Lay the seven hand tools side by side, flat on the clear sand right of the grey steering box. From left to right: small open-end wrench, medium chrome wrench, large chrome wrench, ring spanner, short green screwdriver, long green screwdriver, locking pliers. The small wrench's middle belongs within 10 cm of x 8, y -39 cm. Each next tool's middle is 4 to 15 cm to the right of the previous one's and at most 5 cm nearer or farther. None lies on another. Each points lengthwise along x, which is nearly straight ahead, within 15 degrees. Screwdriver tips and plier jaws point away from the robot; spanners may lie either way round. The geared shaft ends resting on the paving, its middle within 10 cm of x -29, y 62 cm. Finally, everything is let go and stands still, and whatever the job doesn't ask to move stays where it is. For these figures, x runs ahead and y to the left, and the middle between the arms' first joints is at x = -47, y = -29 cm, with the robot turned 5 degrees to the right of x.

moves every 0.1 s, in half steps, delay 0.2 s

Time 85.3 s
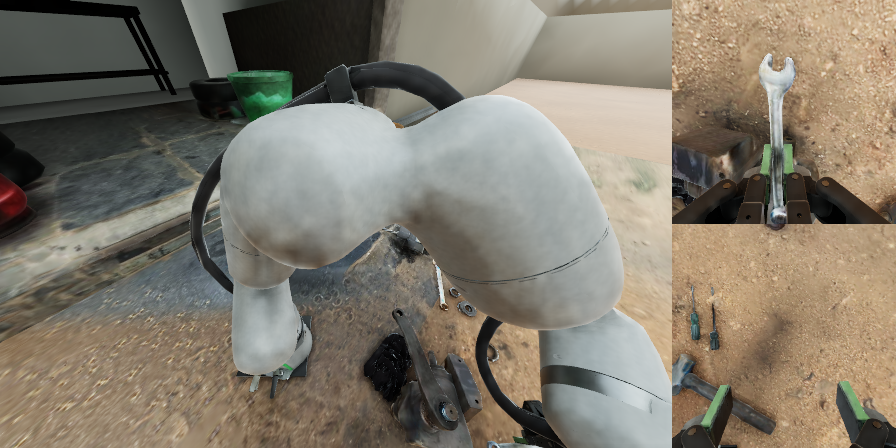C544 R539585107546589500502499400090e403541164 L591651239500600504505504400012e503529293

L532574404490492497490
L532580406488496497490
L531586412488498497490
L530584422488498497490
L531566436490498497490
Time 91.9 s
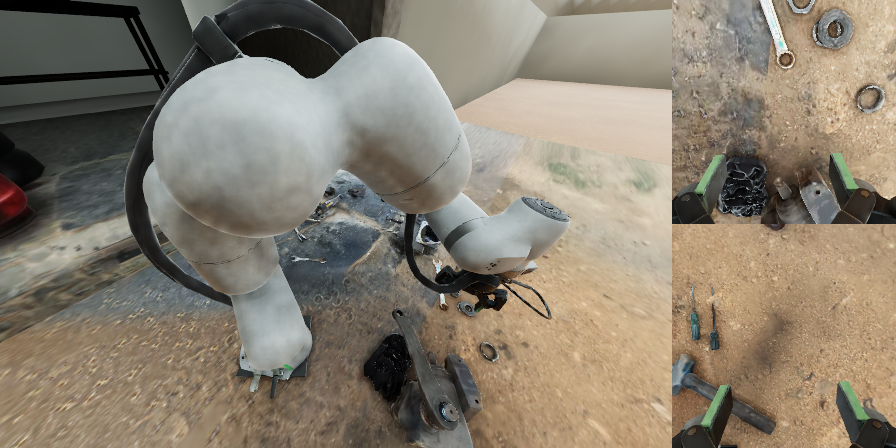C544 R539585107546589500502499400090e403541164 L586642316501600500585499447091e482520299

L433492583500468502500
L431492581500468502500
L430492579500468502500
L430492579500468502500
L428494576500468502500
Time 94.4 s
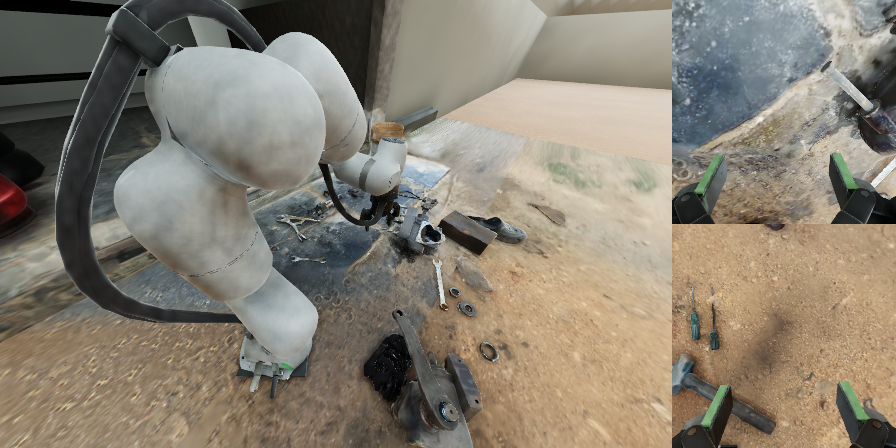C544 R539585107546589500502499400090e403541164 L538641388502600500595498531091e471518307

L404504543500470504500
L402506540500470504500
L403508538500470504500
L403508536500470504500
L403510534500470504500
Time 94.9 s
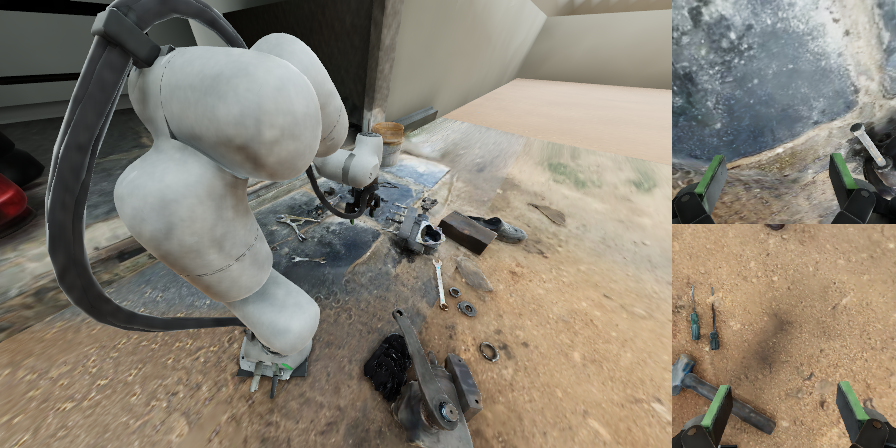C544 R539585107546589500502499400090e403541164 L522641399502600500588498548091e468518308

L403512534500472504500
L401512532500472504500
L401512532500470504500
L401512530500470504500
L401512530500470504500
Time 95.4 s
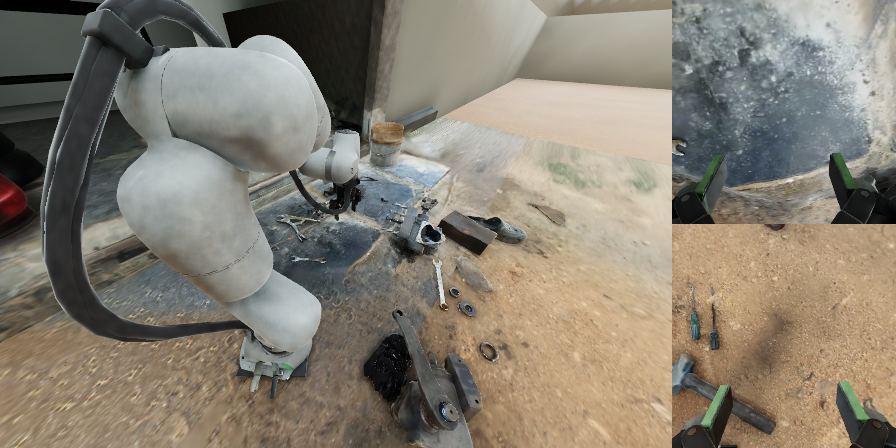C544 R539585107546589500502499400090e403541164 L504642408502600500576499565091e466519310

L403512528500470504500
L403510528500470504500
L403510530500470504500
L403512532500470504500
L403512532500472504500
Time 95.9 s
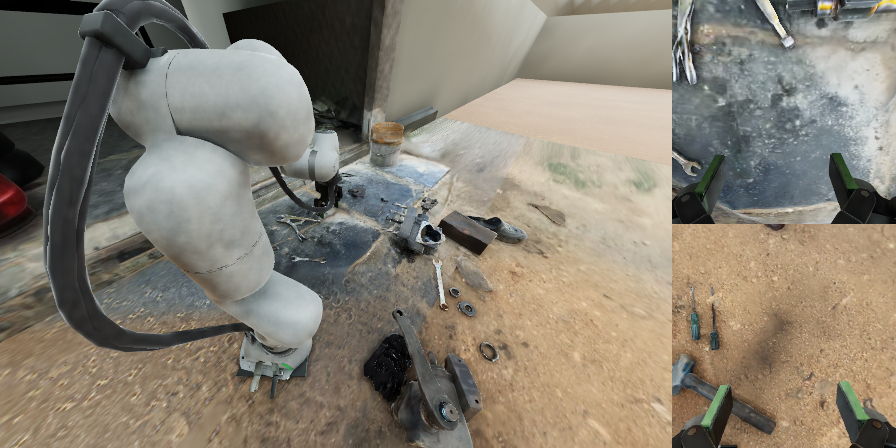C544 R539585107546589500502499400090e403541164 L486644415501600501563499578091e464519313

L405514533498472504500
L405516531498472504500
L407516533498472502500
L409518533498476502500
L411520533498480500500
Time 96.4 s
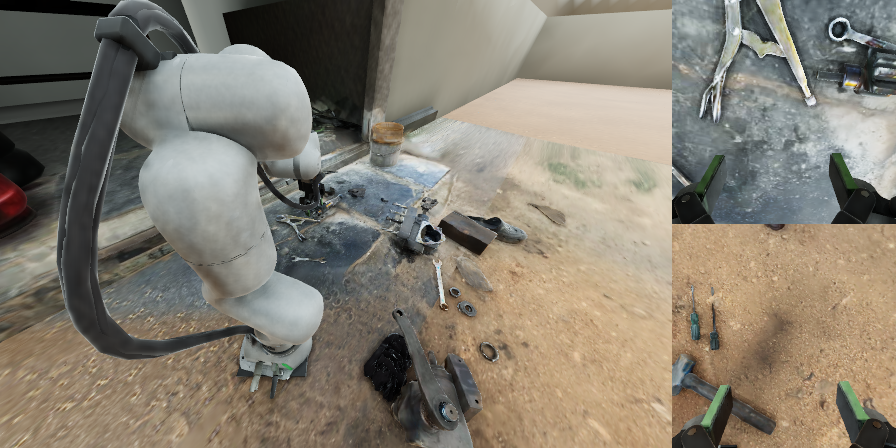C544 R539585107546589500502499400090e403541164 L468646421500600501549499587091e463520318

L413522533498482500500
L415528531498488498500
L421530530498492498500
L430530526
L442526523e509518543
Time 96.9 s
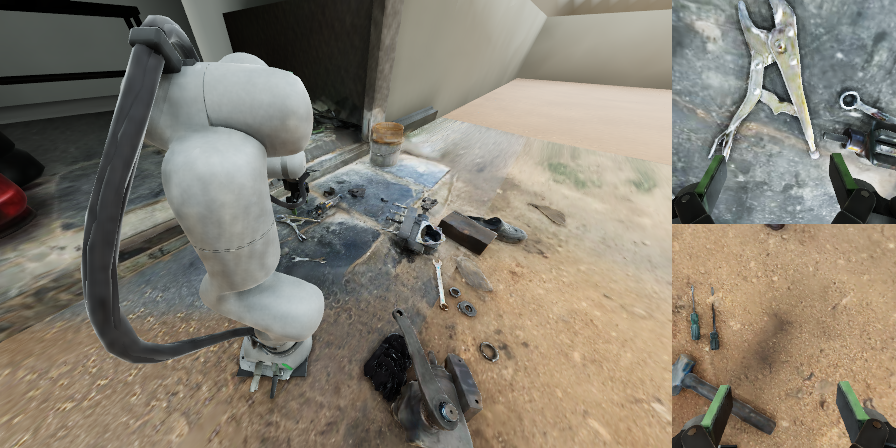C544 R539585107546589500502499400090e403541164 L453649427498600501540500592091e463522324

L465518515e510514531
L475520510
L487522507
L490524505
L488522503
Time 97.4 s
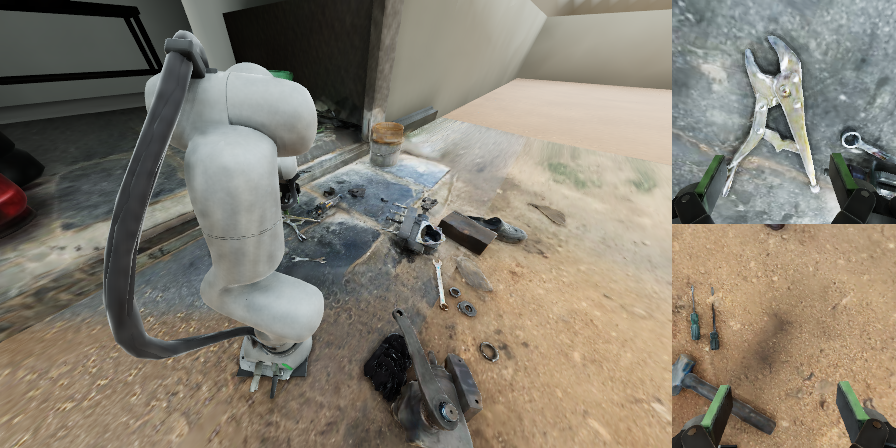C544 R539585107546589500502499400090e403541164 L444653431498600501538500592091e464525330

L488520501
L488518501
L488518501
L488518501
L490514499
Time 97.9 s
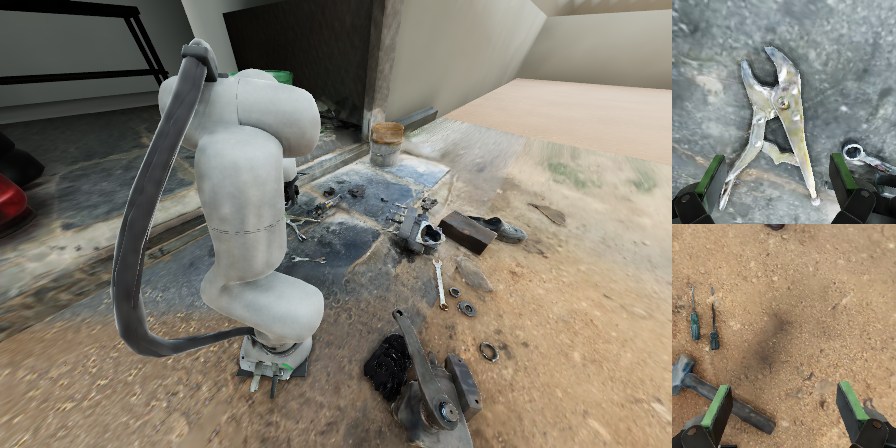C544 R539585107546589500502499400090e403541164 L442656432497600501539500592091e464527333

L492510497
L494506496
L496504494
L498504494
L502502494
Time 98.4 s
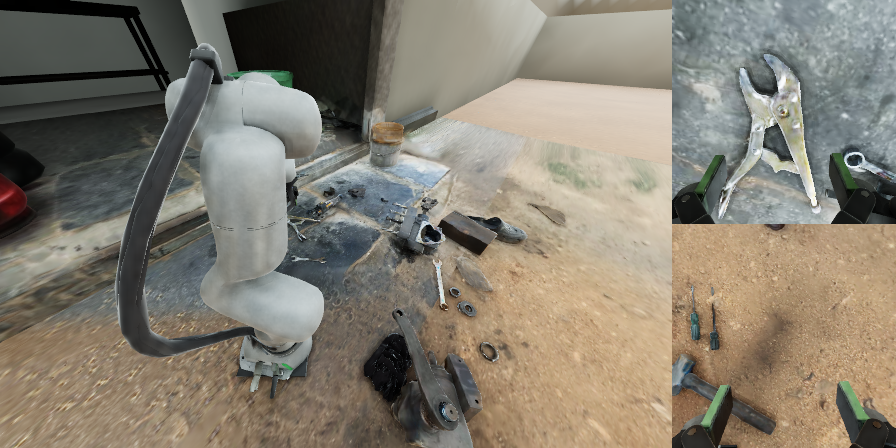C544 R539585107546589500502499400090e403541164 L440657432498600501539500592091e465527335

L506502494
L506502496
L506500496
L502500496
L500500496
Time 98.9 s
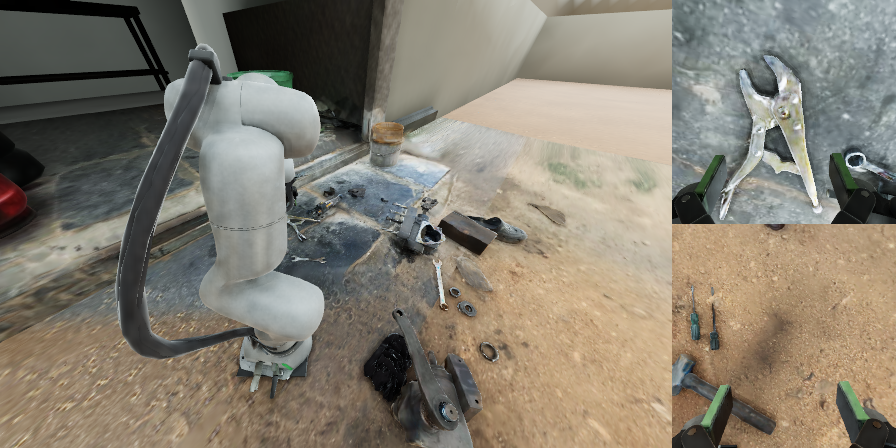C544 R539585107546589500502499400090e403541164 L441658432499600501539500592091e464528335

L500500496
L500500496
L500500496
L500500496
L500500496
L502500496
L502500496
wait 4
L500516500500496500500
L498536500500492500500
L496550502500488500500
L494558506502488502500
L491546511504490502500
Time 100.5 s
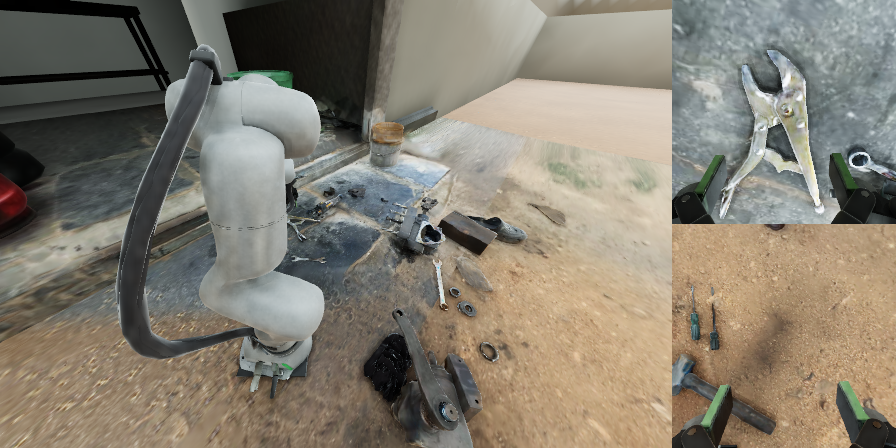C544 R539585107546589500502499400090e403541164 L441660431501600499537501593091e464528336

L491540513504492502500
L493534515504494502500
L493526517506496504500
L490524519506498504500
L492524519506498504500
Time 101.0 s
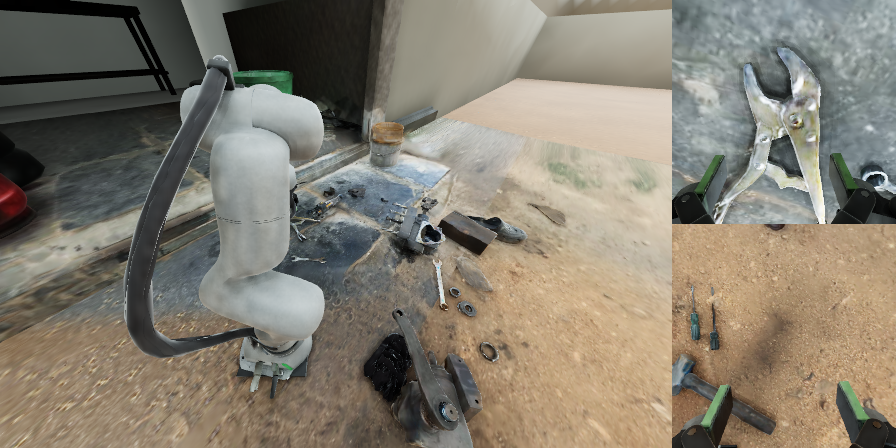C544 R539585107546589500502499400090e403541164 L441668430501600497534502594091e465531340

L493520517506498502500
L491520517506498502500
L491518517506500502500
L491518517506500504500
L490520519506500504500
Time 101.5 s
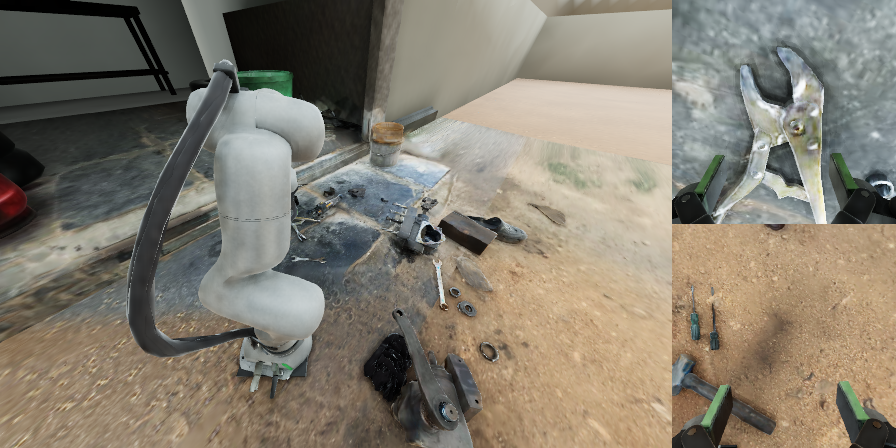C544 R539585107546589500502499400090e403541164 L441670430501600497533502594091e466532342

L490516519506500502500
L490512519506500502500
L490508519506500502500
L490506519506502504500
L490504519506502504500
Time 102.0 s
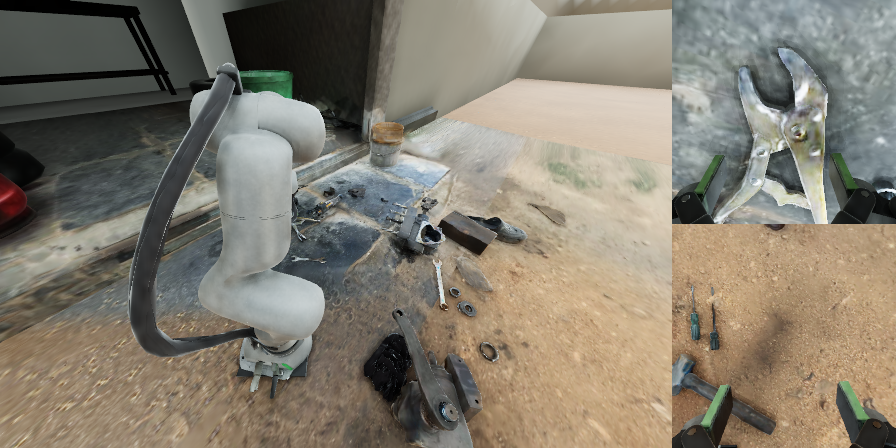C544 R539585107546589500502499400090e403541164 L441672430501600497532502595091e466533343

L490506519506502504500
L493506515
L495504512
L497502508
L498500504
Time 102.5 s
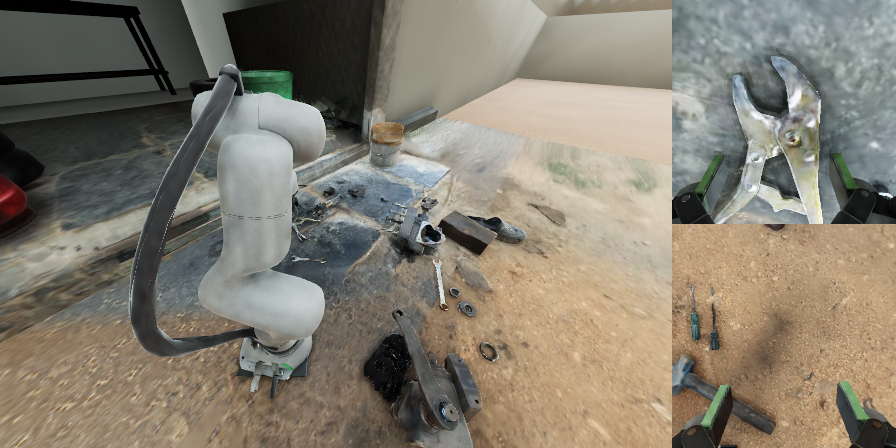C544 R539585107546589500502499400090e403541164 L440673432500600500533500594091e466533344

hold
hold
hold
hold
L500498498500500500460
L500498498500500500460
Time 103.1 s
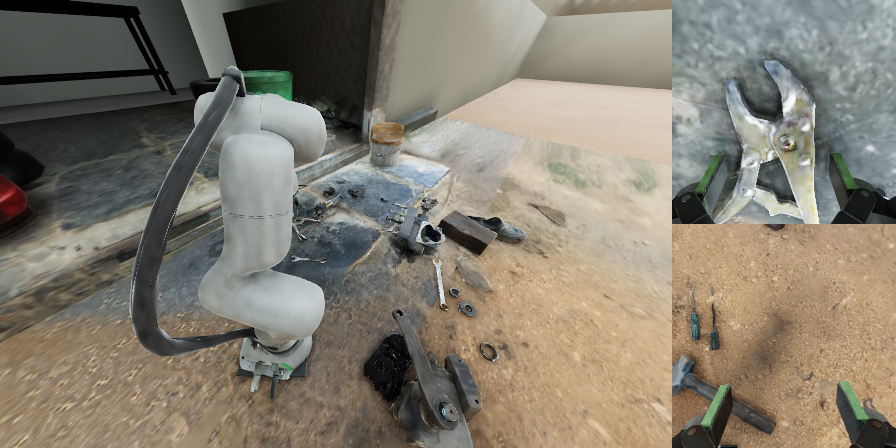C544 R539585107546589500502499400090e403541164 L440673432499600500533500594091e466534344

L500498498500500500460
L500498498500500500460
L500498498500500500460
L500498498500500500460
L500498498500500500460
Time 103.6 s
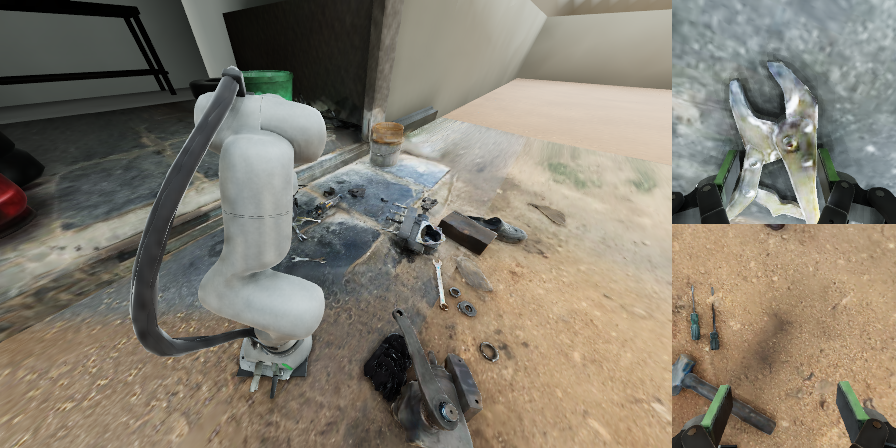C544 R539585107546589500502499400090e403541164 L440673432499600500533500594072e466533344

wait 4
L500454498
L500410498
L527380486
L556362472500500498490
L583378461498502496490
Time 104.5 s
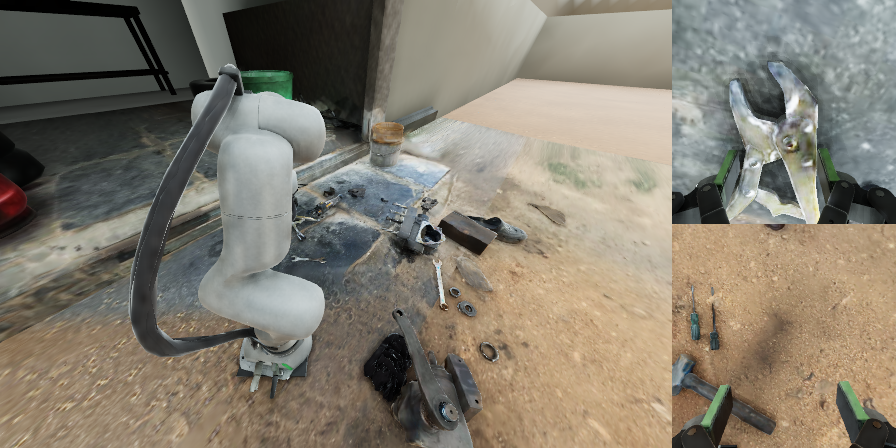C544 R539585107546589500502499400090e403541164 L440668433498600501535500594072e466531341

L596404448498504496490
L595428439496504496490
L591444439496506498490
L589448441496508498490
L589448443496510498490
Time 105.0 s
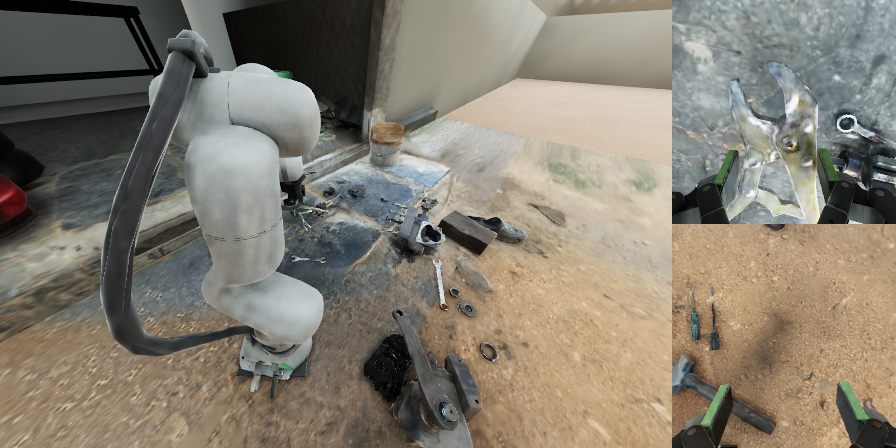C544 R539585107546589500502499400090e403541164 L455651428499600501540499591072e465524327

L591446445498512498490
L591446445498512498490
L591446445498514500490
L589448445498516500490
L589448447498516500490
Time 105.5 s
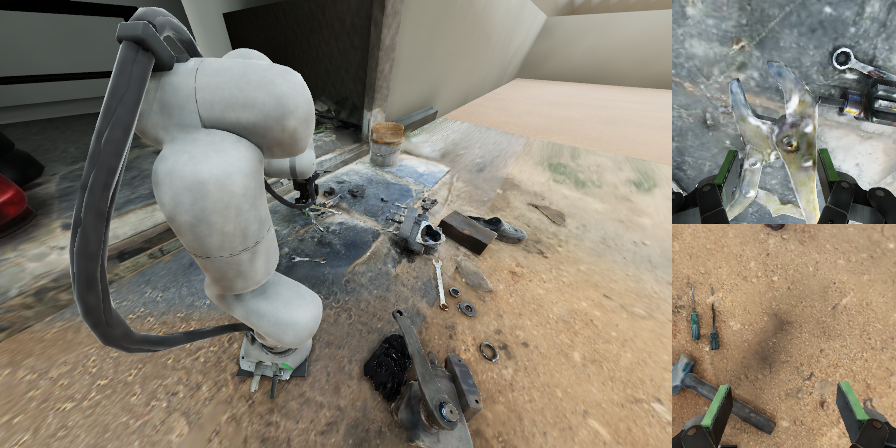C544 R539585107546589500502499400090e403541164 L471645421500600501550499586072e464520318

L589450447498516500490
L587452447498516500490
L587452447498516500490
L585452447496516500490
L585452447496516500490
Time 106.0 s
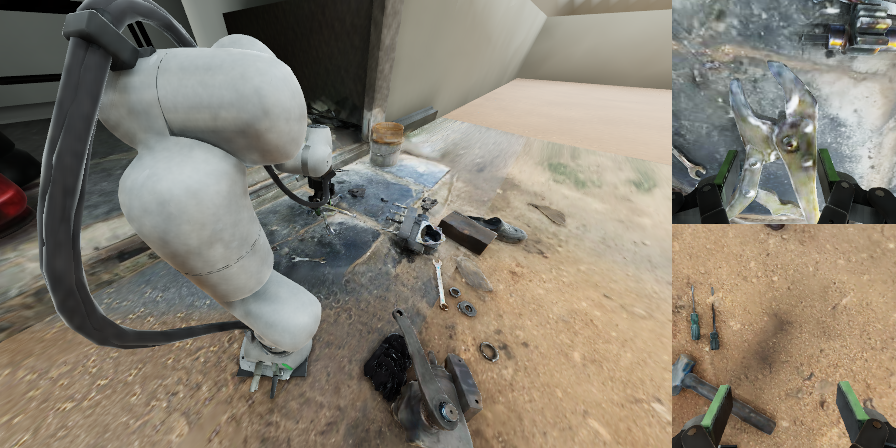C544 R539585107546589500502499400090e403541164 L488639414500600502562499579072e463518310

L584454449498516500490
L578456452498514502490
L557464460498510502490
L547468464498508502490
L539470467498506502490
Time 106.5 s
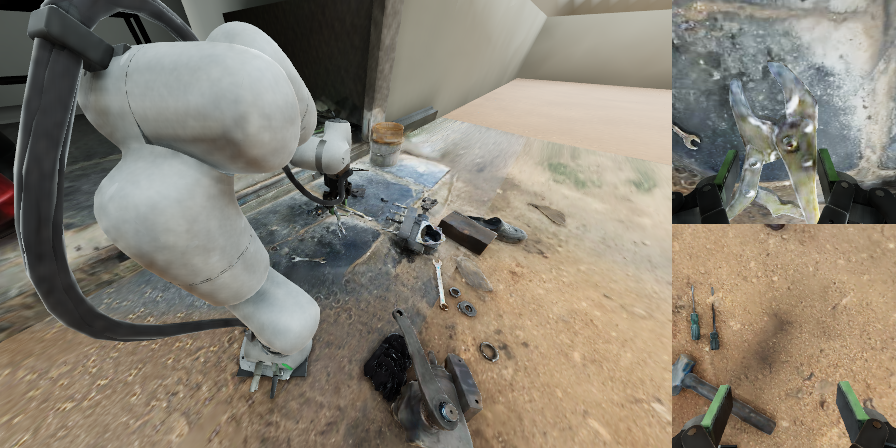C544 R539585107546589500502499400090e403541164 L503633407500600501572499570072e462518306

L535470469
L532472470498504502490
L528472474
L524474476498502502490
L522476480
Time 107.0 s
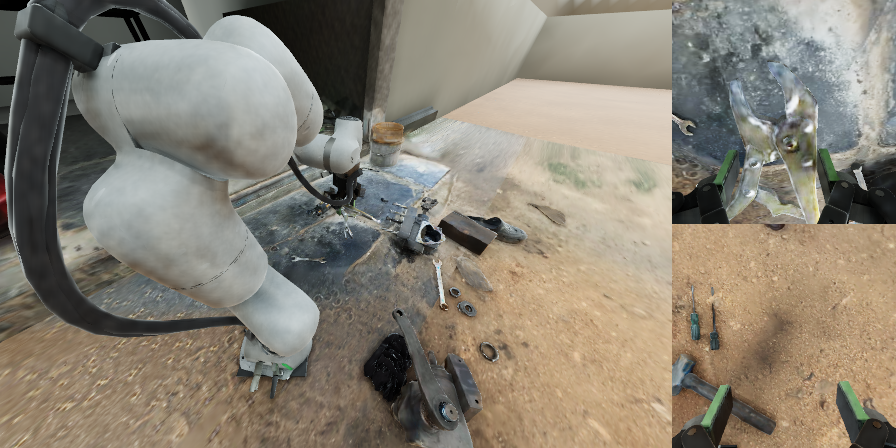C544 R539585107546589500502499400090e403541164 L510631403500600501576499565072e462518304

L520476480498500502490
L520476481
L520476481498500502490
L515478483
L509478487
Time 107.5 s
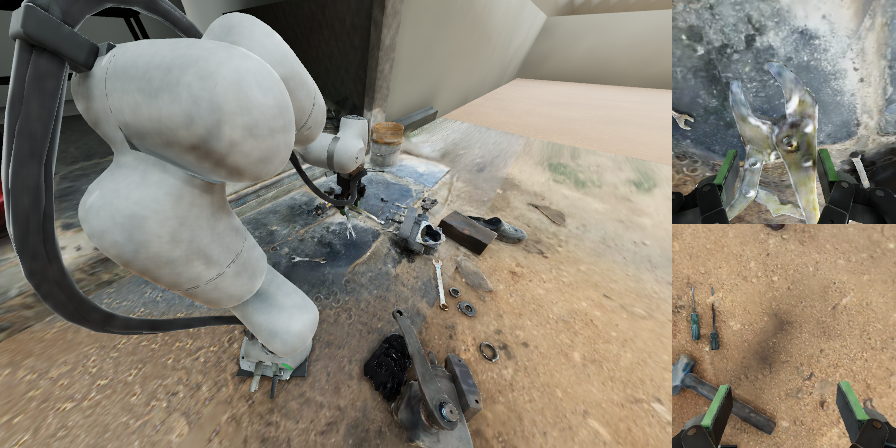C544 R539585107546589500502499400090e403541164 L513630402500600501578499563072e462517303

L505480488
L503480490
L503480490
L503480490
L505482492
L504486496
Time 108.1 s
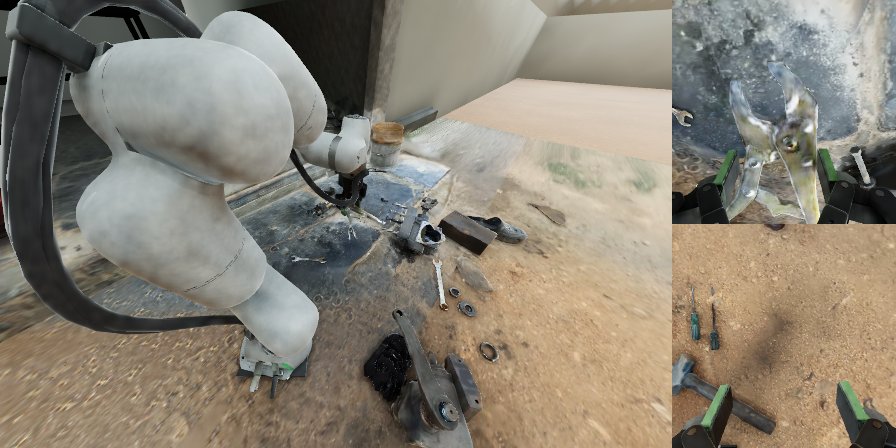C544 R539585107546589500502499400090e403541164 L514629400500600501578500563072e462517302

L502492500
hold
L498502504
L498504504
L500504502
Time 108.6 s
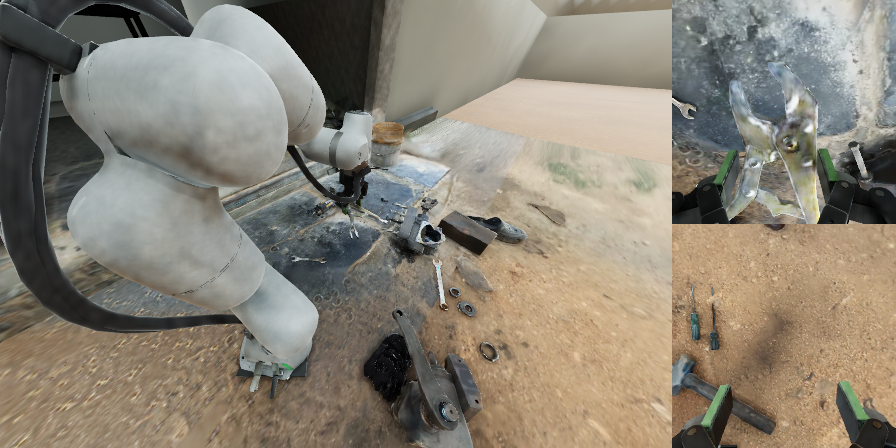C544 R539585107546589500502499400090e403541164 L514627400500600501577500564072e461517301

L502504502
L502504502
L502504502
L502504502
L502504502
hold
L527494490500506500490
L552486474500514500490
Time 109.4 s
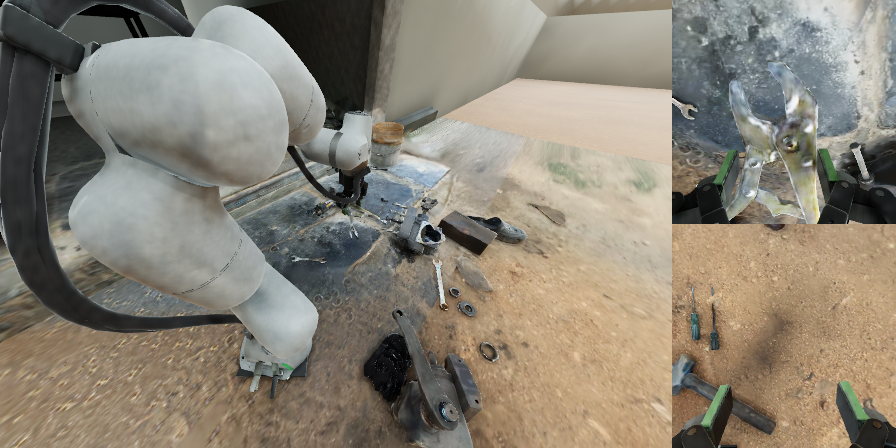C544 R539585107546589500502499400090e403541164 L514628400499600500577500564072e461517301

L573480462500518500490
L582474450500522500490
L583472444500522498490
L579472442498520498490
L573470438498520498490
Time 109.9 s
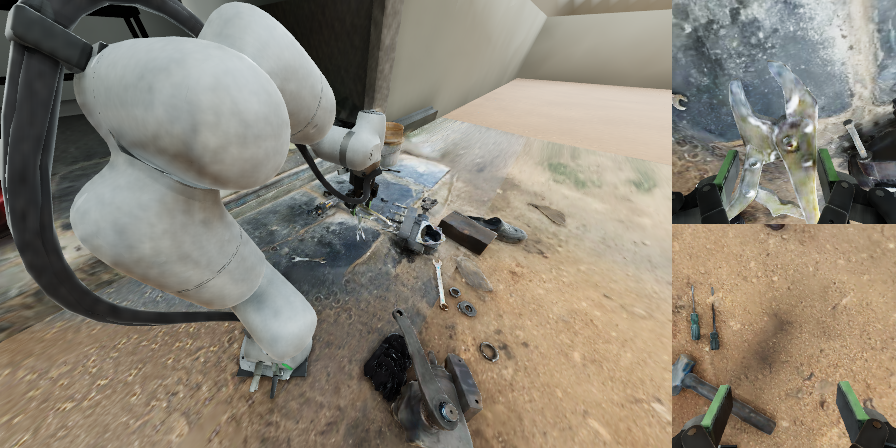C544 R539585107546589500502499400090e403541164 L526625394499600501584500555072e462517301

L572470433498518498490
L572468429498518496490
L570470425496518496490
L570470421496518496490
L568472421496518496490
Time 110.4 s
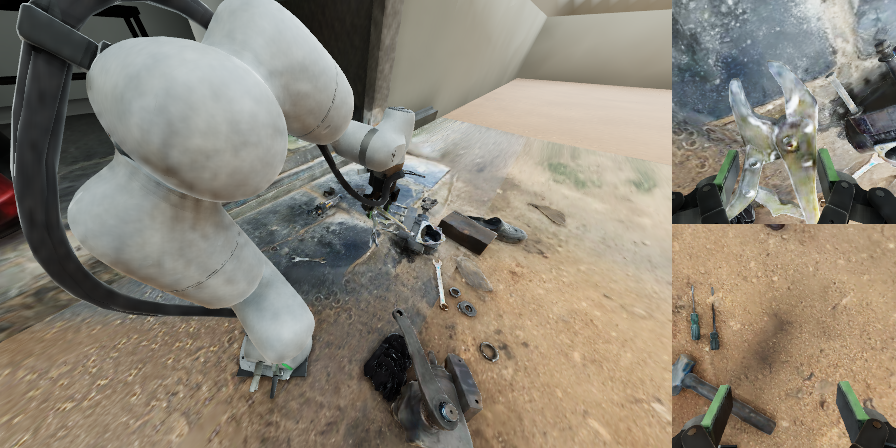C544 R539585107546589500502499400090e403541164 L542621383498600502591501541072e463517299

L565474419496520496490
L563476417496520496490
L561476415496518496490
L557478412496518496490
L553478410496518498490
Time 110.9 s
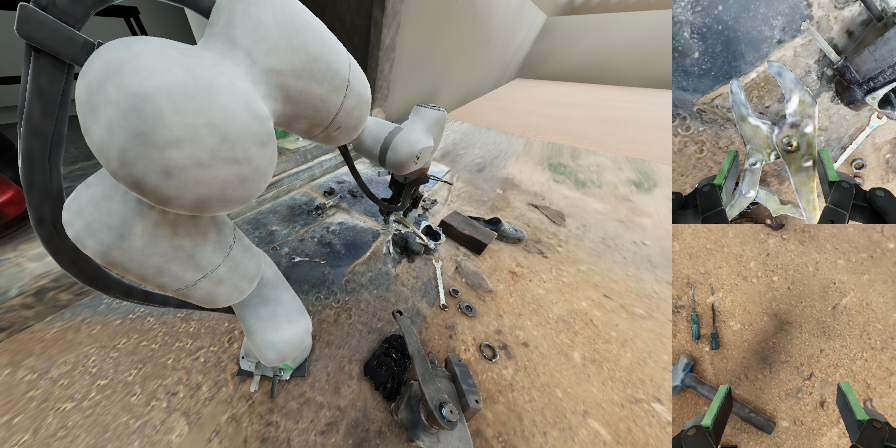C544 R539585107546589500502499400090e403541164 L553618371498600502596501529072e464517297

L551480408496518498490
L548482405494518498490
L546484405494518496490
L544484405494518498490
L538486403496520498490
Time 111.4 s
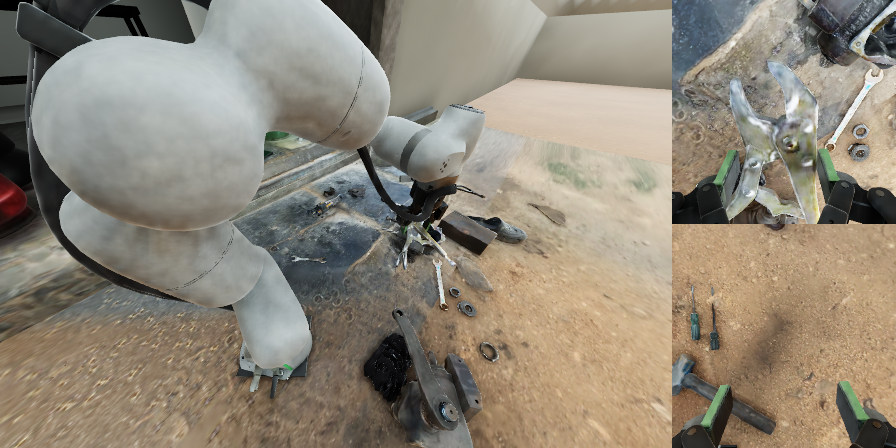C544 R539585107546589500502499400090e403541164 L564615355499600502599501516072e464517295

L536486401496520498490
L534488400496520498490
L530488400494520498490
L526490400494518498490
L524492400494518498490
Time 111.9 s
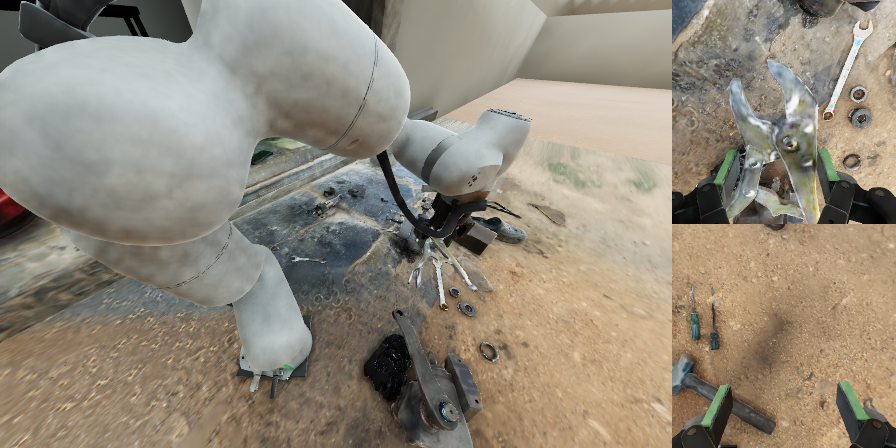C544 R539585107546589500502499400090e403541164 L573614336499600502600501500072e464517293

L520494397496520498490
L518496397496520498490
L516496397496520498490
L514498397494520498490
L514500399494518498490
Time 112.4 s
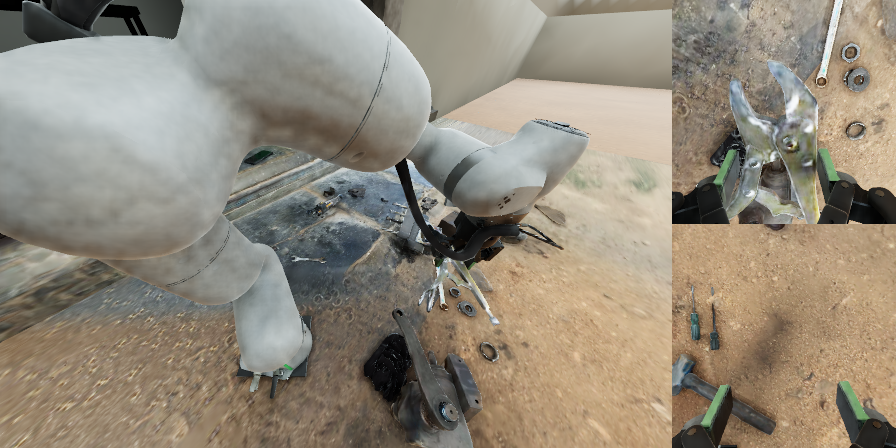C544 R539585107546589500502499400090e403541164 L577614320499600502599501487072e464517291

L514502399494518498490
L514504401496520498490
L514506399496520498490
L516508399494520498490
L518512399494518498490
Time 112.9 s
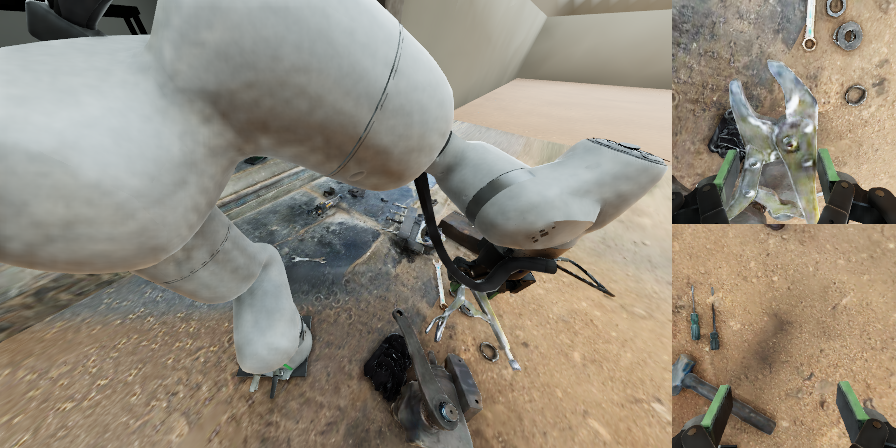C544 R539585107546589500502499400090e403541164 L580615302499600503596502473072e465517290

L520516399494518498490
L522518399494518498490
L524522398494518498490
L524522398492518495490
L524524398492518495490
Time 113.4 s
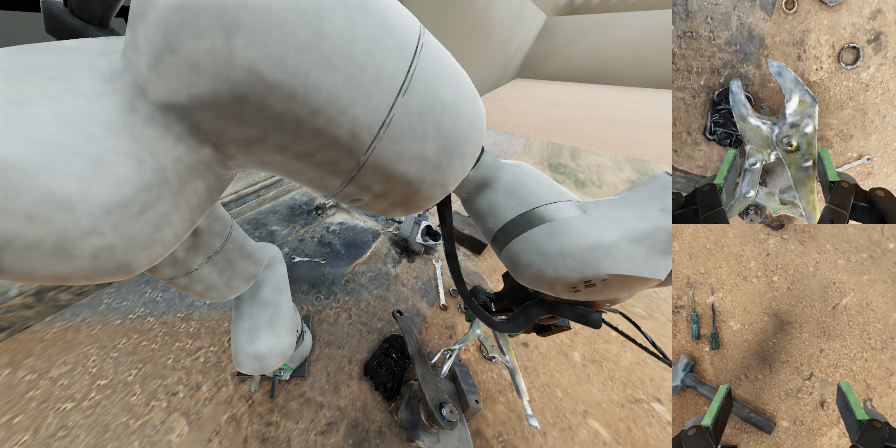C544 R539585107546589500502499400090e403541164 L581616284498600503592503460072e466518288

L522524399494518496490
L522524397494518498490
L520526399494518498490
L520526401494518496490
L520528403496518496490
